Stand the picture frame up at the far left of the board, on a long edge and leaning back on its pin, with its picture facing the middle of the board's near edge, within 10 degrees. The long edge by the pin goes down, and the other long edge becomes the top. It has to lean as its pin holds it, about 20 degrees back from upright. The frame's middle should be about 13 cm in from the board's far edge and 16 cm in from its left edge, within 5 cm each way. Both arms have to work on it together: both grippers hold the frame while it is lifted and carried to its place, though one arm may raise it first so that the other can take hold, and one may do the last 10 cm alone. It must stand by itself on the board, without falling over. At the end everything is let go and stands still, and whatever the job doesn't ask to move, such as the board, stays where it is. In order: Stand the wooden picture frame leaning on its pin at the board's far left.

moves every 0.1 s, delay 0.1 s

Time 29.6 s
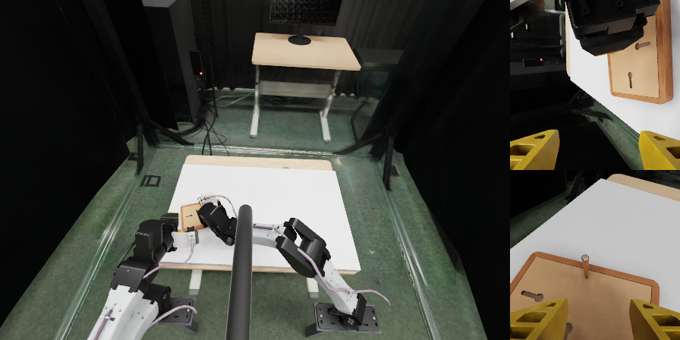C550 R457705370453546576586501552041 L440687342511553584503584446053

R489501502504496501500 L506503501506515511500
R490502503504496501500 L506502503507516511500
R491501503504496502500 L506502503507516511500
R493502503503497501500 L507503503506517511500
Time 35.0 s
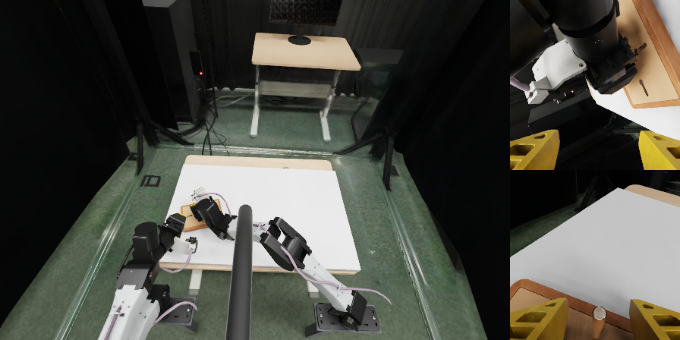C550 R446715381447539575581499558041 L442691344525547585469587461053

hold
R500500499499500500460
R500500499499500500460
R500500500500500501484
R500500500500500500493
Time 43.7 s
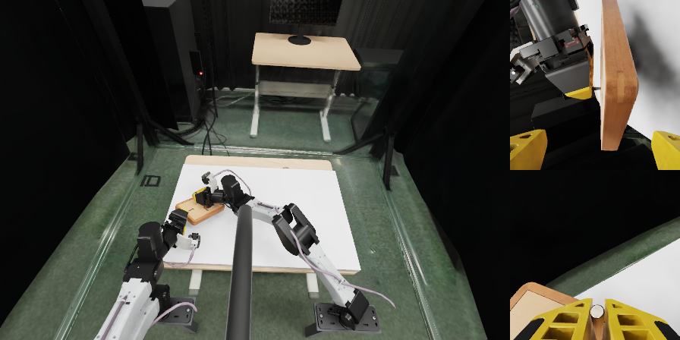C550 R442701380403518517524548584007 L444693349527541587476591465070

R501502501 L503512495497502500500
R501502501 L502509496
R501502501 L502506497
R501502501 L501503498
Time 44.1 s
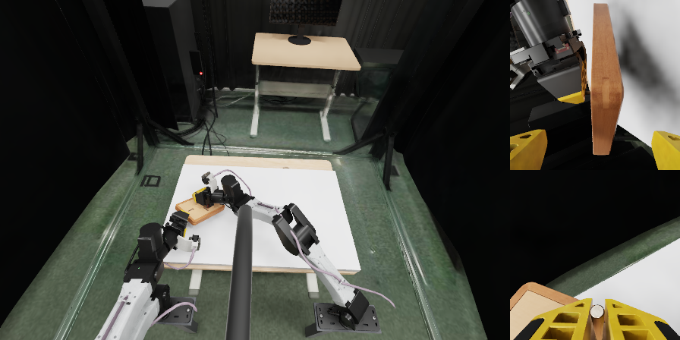C550 R442701380403518517524548584007 L444696348528543586475590464070

R501502501
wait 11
L501501503
L502503505
L502505509
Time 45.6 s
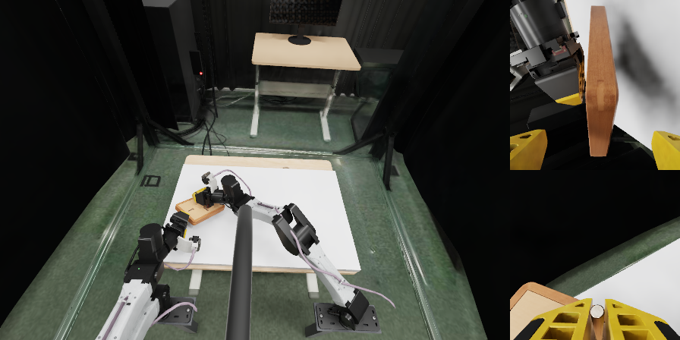C550 R442701380403518517524548584007 L444696348528542586475590464070

L502507510
L502508511
L502508511499499500500
L502508511
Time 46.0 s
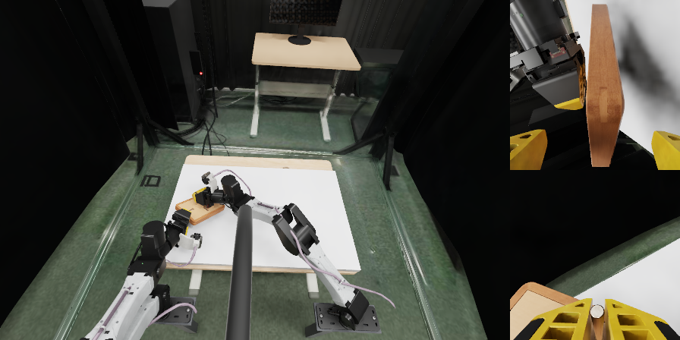C550 R442701380403518517524548584007 L445697351529542586475590465070

L503508511
L502506507
L501505507
L501503508
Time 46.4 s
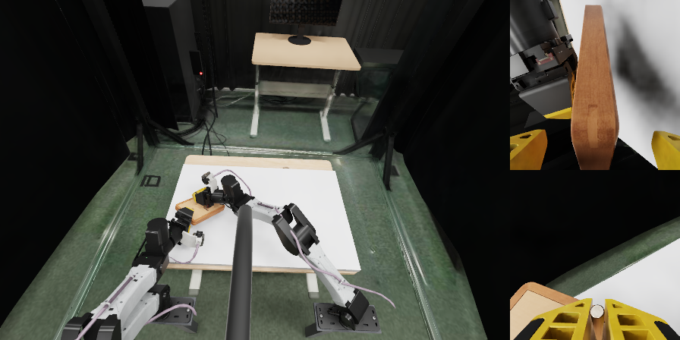C550 R442701380403518517524548584007 L446701354529544585474589463070

L502502509
L502502509
L502501510501499500500
L502500510
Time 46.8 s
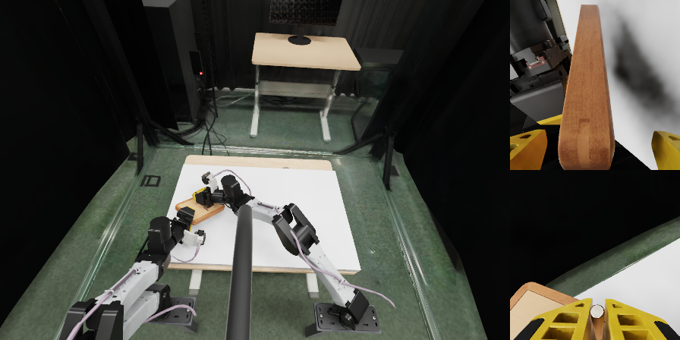C550 R442701380403518517524548584007 L447702356529544585474589462070

L501499507
L500497505
L500495505
L500495505
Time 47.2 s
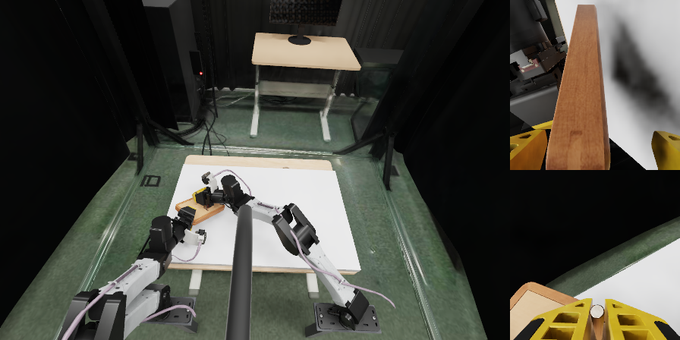C550 R442701380403518517524548584007 L447704357529545585474589462070

L500495505
L500496504
L500495504
L500495504
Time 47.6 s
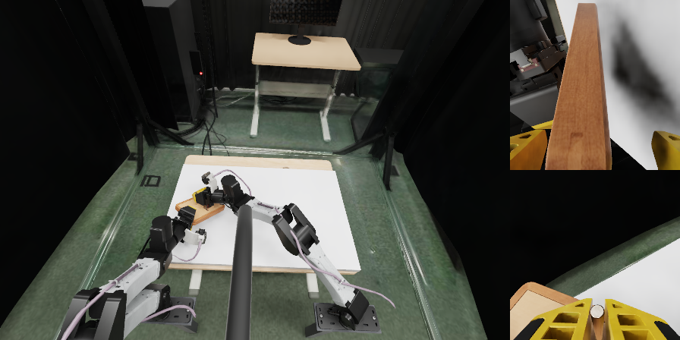C550 R442701380403518517524548584007 L447704357528545585474589462070

L501495503
L501495503
L500495503
L500496502
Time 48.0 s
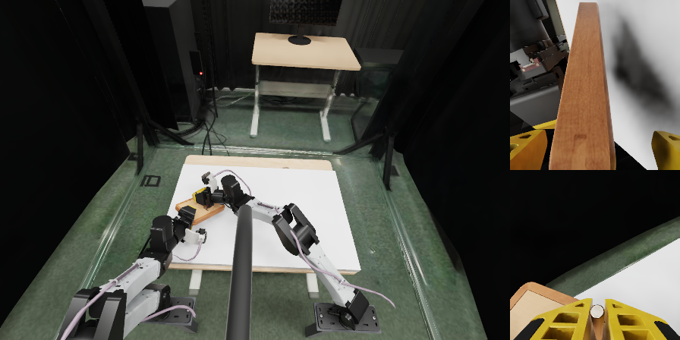C550 R443701380403518517524548584007 L447703357528544585475589462070

L500498501
hold
hold
L500498501500500500460
